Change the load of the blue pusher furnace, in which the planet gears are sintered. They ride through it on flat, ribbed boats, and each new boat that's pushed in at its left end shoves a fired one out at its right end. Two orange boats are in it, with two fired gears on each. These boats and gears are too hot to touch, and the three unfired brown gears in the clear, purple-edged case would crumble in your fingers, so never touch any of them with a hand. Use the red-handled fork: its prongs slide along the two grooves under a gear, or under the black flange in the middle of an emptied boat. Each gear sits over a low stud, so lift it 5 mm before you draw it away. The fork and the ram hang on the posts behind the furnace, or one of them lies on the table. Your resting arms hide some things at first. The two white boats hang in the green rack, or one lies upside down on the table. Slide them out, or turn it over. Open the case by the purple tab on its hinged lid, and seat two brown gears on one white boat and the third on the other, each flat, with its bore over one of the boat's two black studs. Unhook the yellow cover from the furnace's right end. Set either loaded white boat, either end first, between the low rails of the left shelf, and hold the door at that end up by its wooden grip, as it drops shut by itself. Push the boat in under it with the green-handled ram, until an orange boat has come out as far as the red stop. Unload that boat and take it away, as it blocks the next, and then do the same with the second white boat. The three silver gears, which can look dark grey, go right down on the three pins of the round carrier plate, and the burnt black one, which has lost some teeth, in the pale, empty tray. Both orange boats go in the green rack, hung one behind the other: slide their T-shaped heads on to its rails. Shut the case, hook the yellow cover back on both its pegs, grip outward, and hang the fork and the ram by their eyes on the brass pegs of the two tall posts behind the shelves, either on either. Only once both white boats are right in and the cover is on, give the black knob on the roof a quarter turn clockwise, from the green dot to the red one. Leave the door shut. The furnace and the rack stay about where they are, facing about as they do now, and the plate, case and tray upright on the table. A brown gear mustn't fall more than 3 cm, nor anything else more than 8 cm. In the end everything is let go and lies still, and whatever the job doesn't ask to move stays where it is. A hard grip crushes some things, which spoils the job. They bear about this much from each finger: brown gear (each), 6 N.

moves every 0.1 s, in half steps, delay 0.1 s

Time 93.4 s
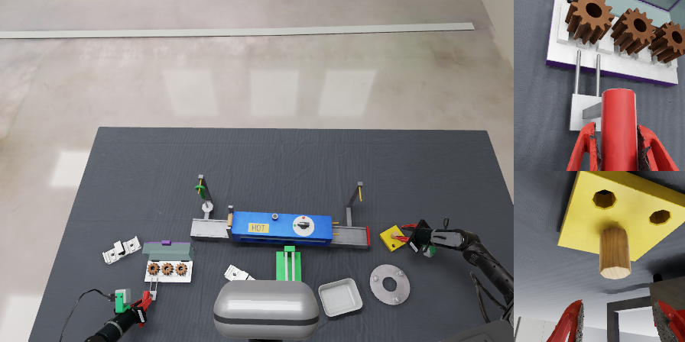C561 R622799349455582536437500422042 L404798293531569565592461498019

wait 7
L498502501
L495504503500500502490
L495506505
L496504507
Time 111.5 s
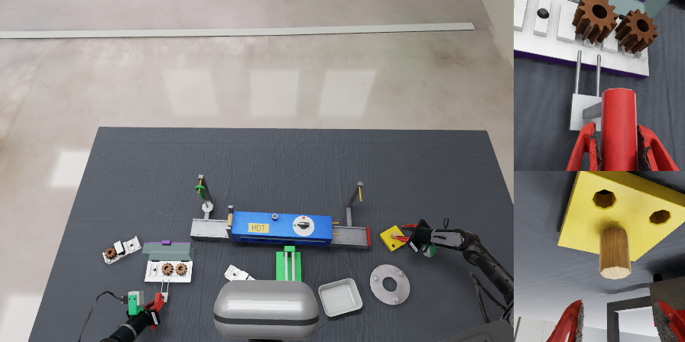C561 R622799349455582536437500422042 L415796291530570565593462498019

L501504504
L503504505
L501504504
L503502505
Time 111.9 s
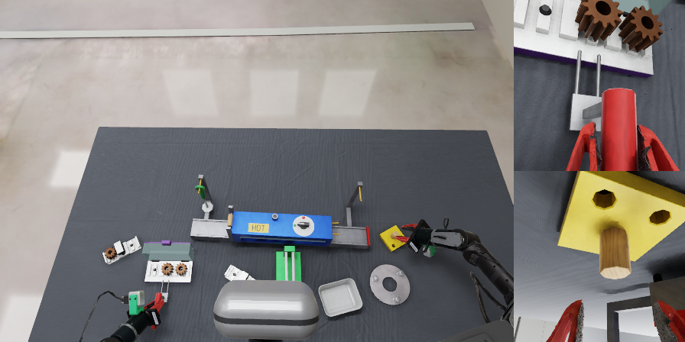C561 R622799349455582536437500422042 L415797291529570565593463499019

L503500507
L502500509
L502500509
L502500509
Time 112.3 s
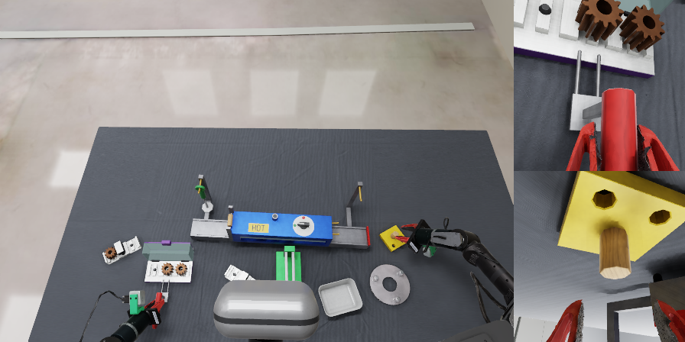C561 R622799349455582536437500422042 L415798291529570565593463499019

L504500509
L502498509
L503498507
L501498504
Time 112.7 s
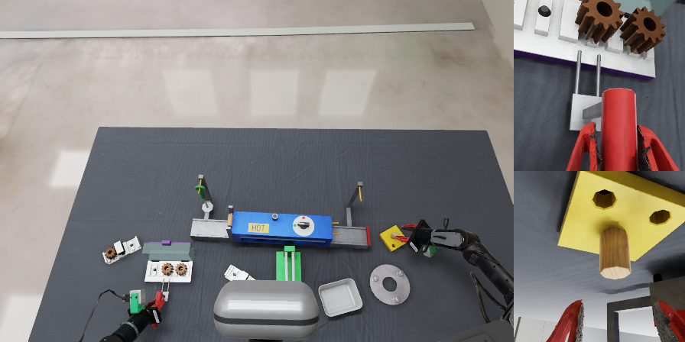C561 R622799349455582536437500422042 L415798292529570565593463499019

L501498504
L503498503
L501498502
hold
hold
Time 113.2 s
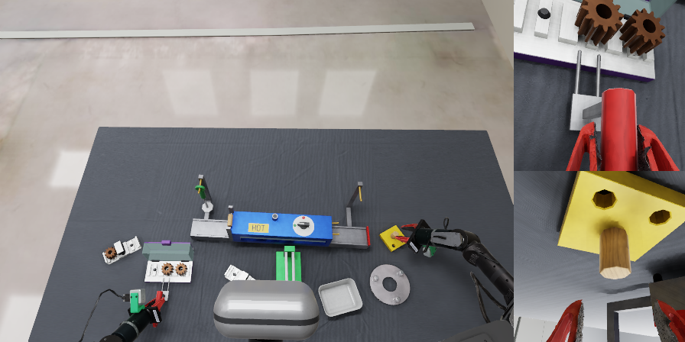C561 R622799349455582536437500422042 L415798293529570565593463499019

L503504503
L504506507502500499490
L504506511
L502502511
L501500513
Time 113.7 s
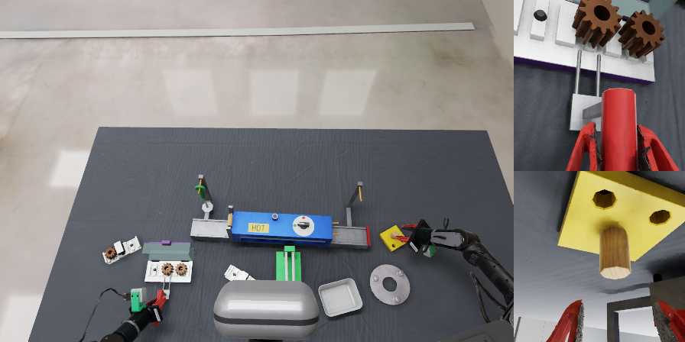C561 R622799349455582536437500422042 L415799294529569566593462498019

L501500513
L501500513
L501500513
L501498521
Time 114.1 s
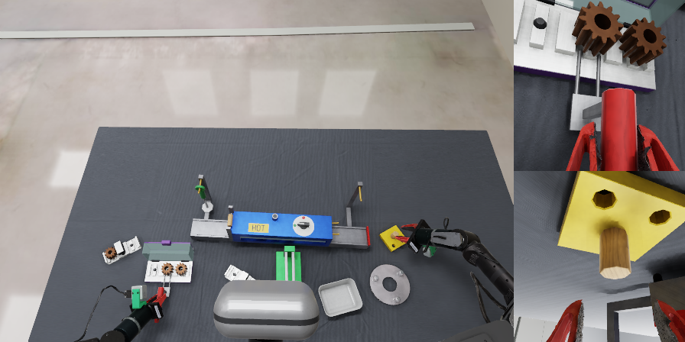C561 R622799349455582536437500422042 L415799296529569566593462499019

L502498527
L501496529
L502496527
L503498523
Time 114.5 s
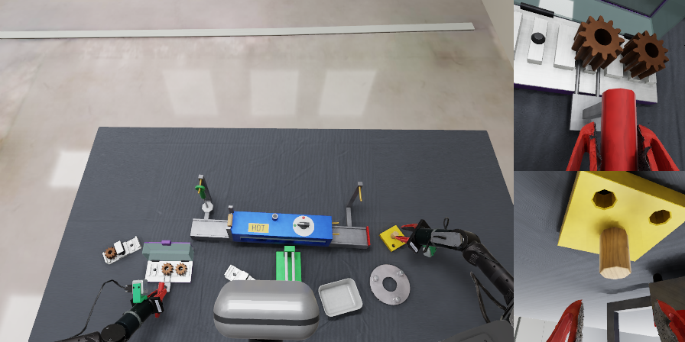C561 R622799349455582536437500422042 L415799300529570566593463499019

L503498523
L503498515
L502498509
hold
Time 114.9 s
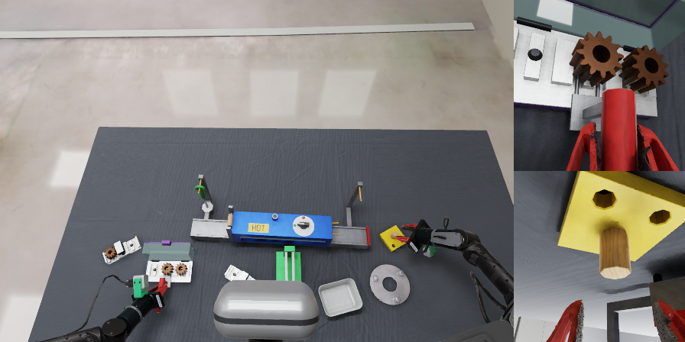C561 R622799349455582536437500422042 L415799304529569566593462499019

hold
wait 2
L500492498
L500484498
L498480500
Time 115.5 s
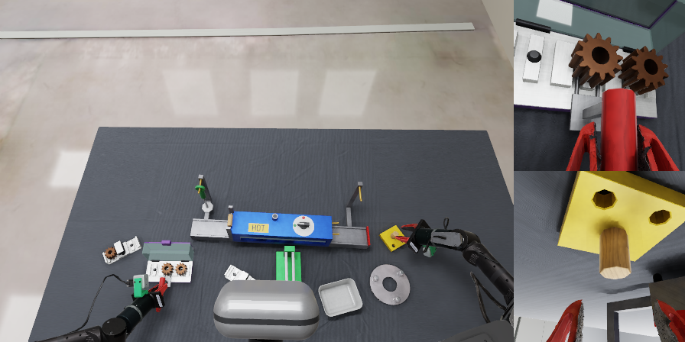C561 R622799349455582536437500422042 L415798304529569566593463498019

L498476500
L500470500
L500466500
L500468502
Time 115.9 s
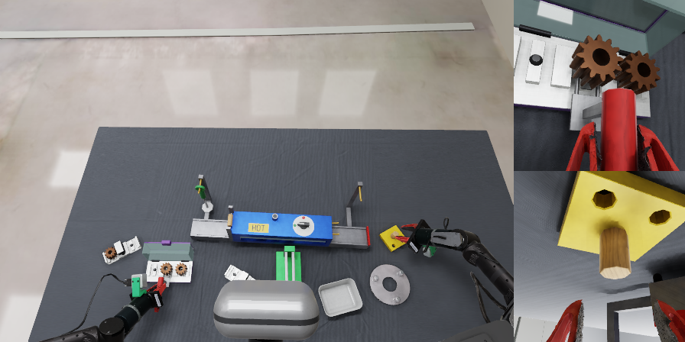C561 R622799349455582536437500422042 L415794303529570565593462499019

L498466501
L500464502
L500466502
L500478502
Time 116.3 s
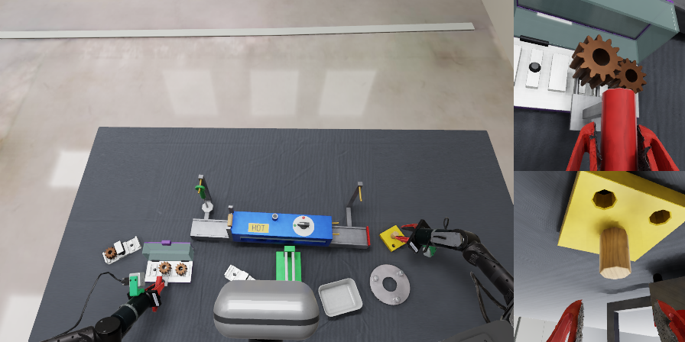C561 R622799349455582536437500422042 L415789303529570565593463499019

L500488502
L500494500
L500496500
hold
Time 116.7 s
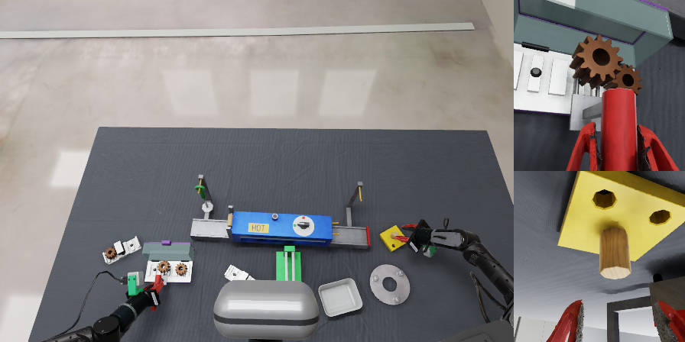C561 R622799349455582536437500422042 L415788304529570566593463499019

L502496500
hold
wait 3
L519492488498504500490
L557478468499510498490
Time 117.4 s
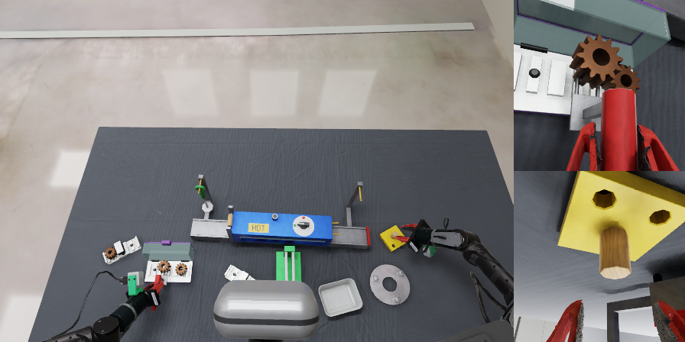C561 R622799349455582536437500422042 L416787303529570565593463498019

L566472462499512498490
L541486475499508498490
L512500491
L500506498
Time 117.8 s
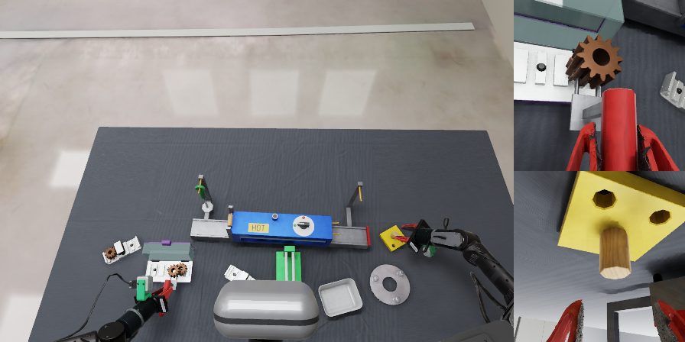C561 R622799349455582536437500422042 L425782299534569564592462492019

L501504496
L501504496
L500504498
L500504498
L514508493498504500490
L548520478497516503490
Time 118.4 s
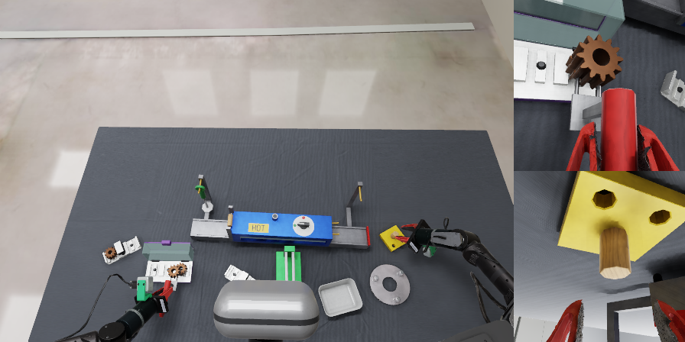C561 R622799349455582536437500422042 L425783298534570563592462492019

L596532457497530503490
L643536430495542497490
L666528411494550492490
L667514401494548488490
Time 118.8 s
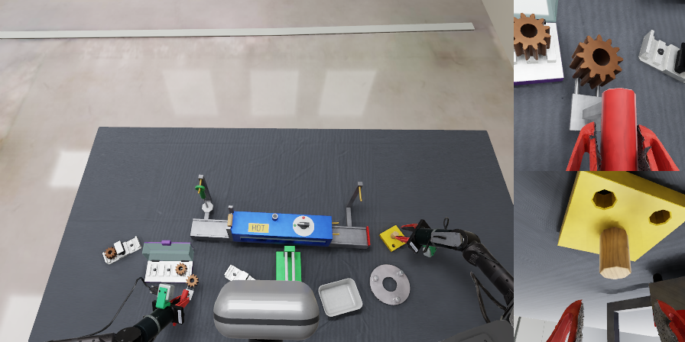C561 R622799349455582536437500422042 L445790288545572553589468468019

L650498403497542487490
L622488417497534487490
L581486445497520487490
L541490473496508491490
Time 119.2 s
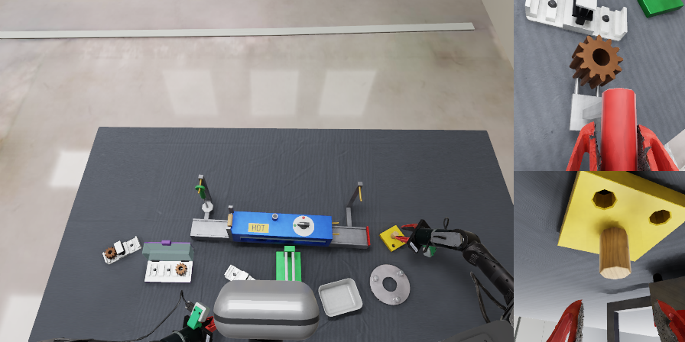C561 R622799349455582536437500422042 L467789273559570540578464449019

L514496491
L505498497
L505496497
L505496497
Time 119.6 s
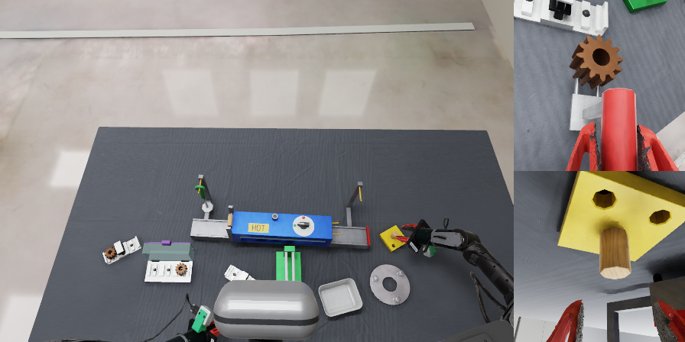C561 R622799349455582536437500422042 L468789272559570539578463449019

L505496497
L502498499
L511510513
L536530547500494500490
L559538583502490499490
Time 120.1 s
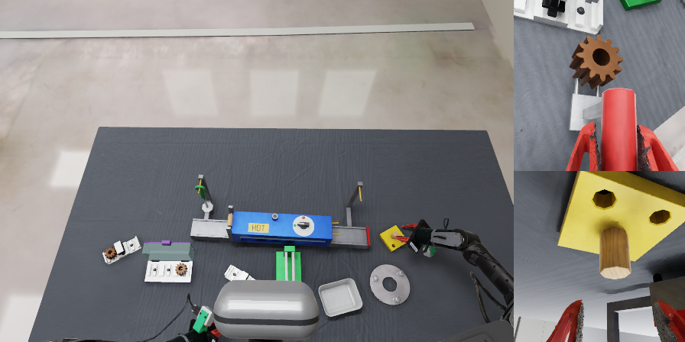C561 R622799349455582536437500422042 L470790273559571538578462450019

L564526580505494497490
L540504548507500497490
L518494519
L501500506
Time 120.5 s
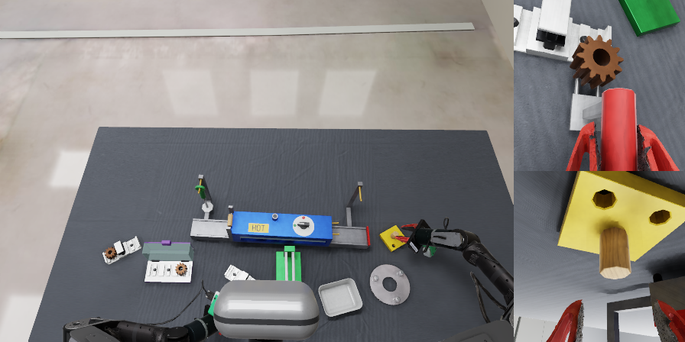C561 R622799349455582536437500422042 L478795283558570541579462452019

L499500506
L499500506
L499500506
L499500506
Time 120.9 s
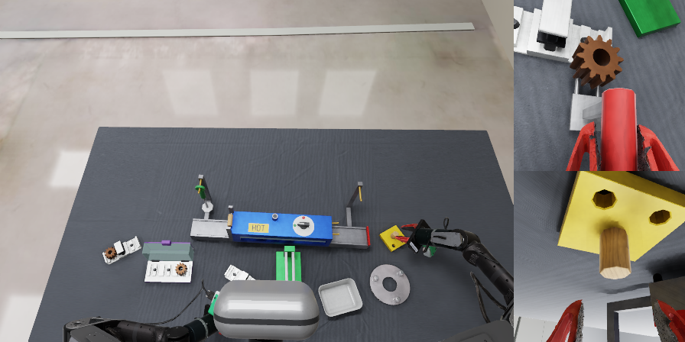C561 R622799349455582536437500422042 L478795284558570541579462452019

L499502504
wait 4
L503502505
L508502510
L509502512
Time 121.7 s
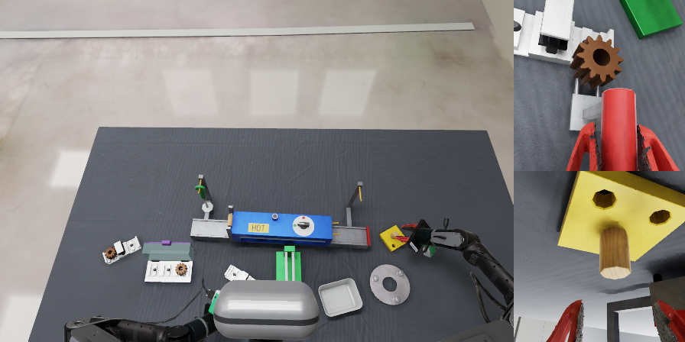C561 R622799349455582536437500422042 L478796285558570542580463452019

L509502512
L509502512
L508502510
L508500510
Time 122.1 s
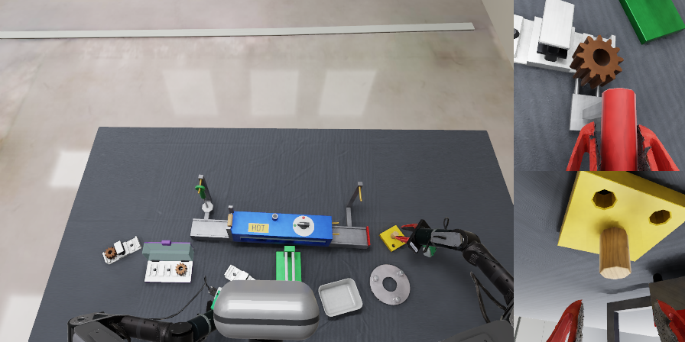C561 R622799349455582536437500422042 L480797287558570542580463452019

L506502508
L506500508
L506502508500502498490
L505500505
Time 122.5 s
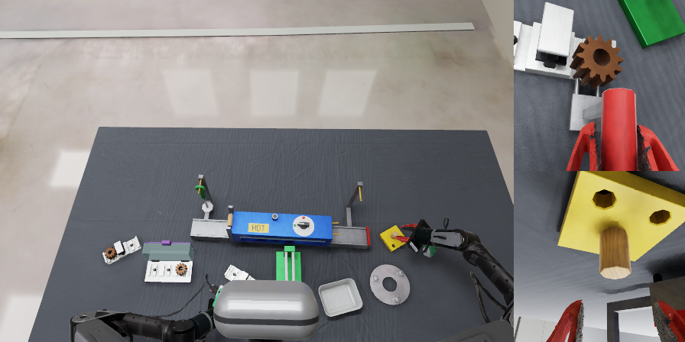C561 R622799349455582536437500422042 L481797289558570542579463452019

L503500505
L503500505
L505500505
L505500503
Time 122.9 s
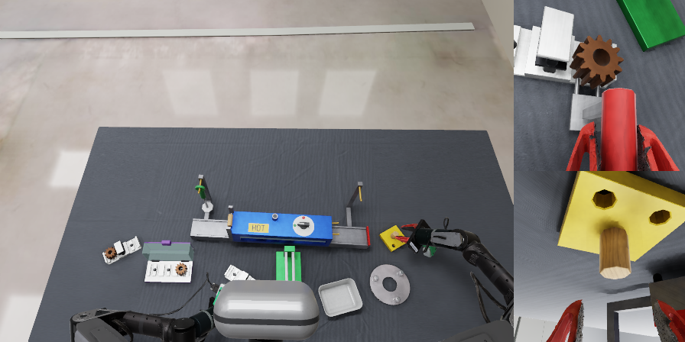C561 R622799349455582536437500422042 L481797290558570542579463452019

L505500503
L505498503
L503498503
L503500503
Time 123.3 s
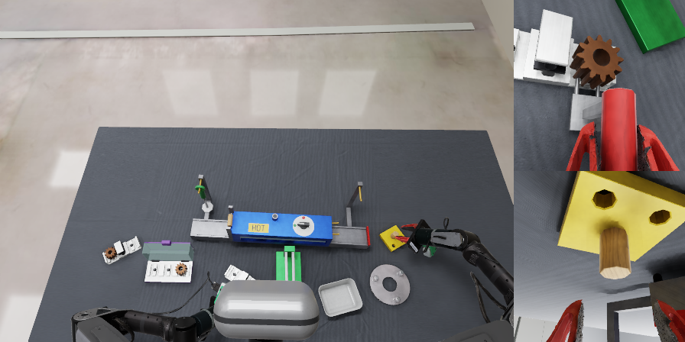C561 R622799349455582536437500422042 L482798290558570542579463452019

L503500503
L505498503
L505498505
L505500505
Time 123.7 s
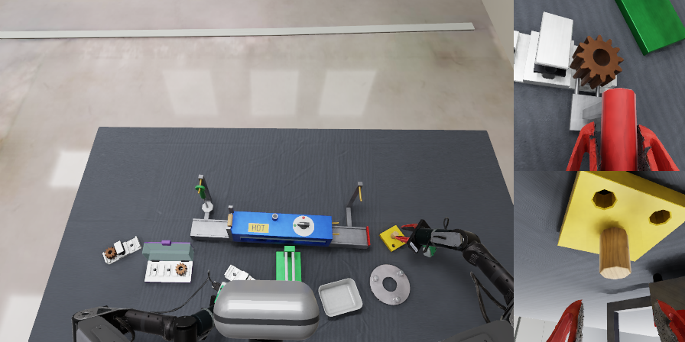C561 R622799349455582536437500422042 L482798291558570542579463452019

L505500505
L505500503
L504498501
L504498499
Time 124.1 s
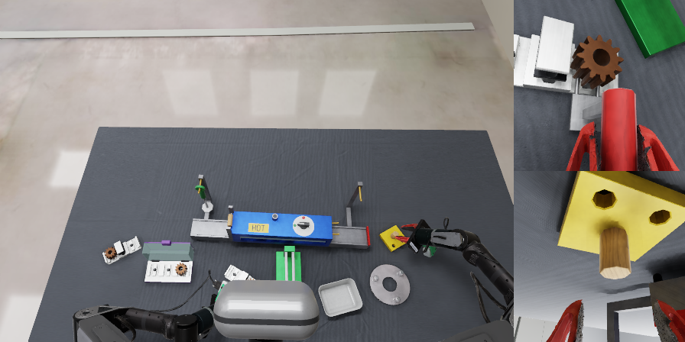C561 R622799349455582536437500422042 L483798292558570542579463452019

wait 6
L500502502
L501502504
L499504506
L501506504
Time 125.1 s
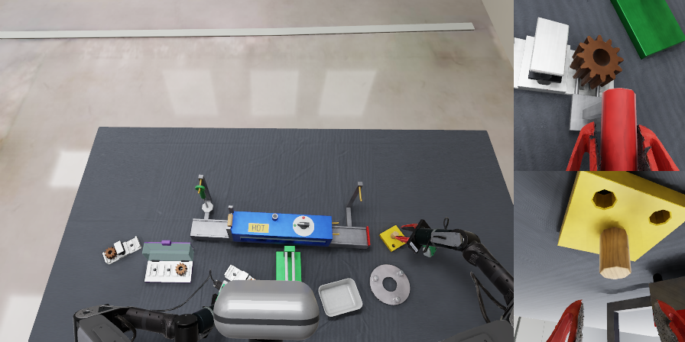C561 R622799349455582536437500422042 L483798292559569541579462451019

L498512501
L496516499
L494520499
L495522495
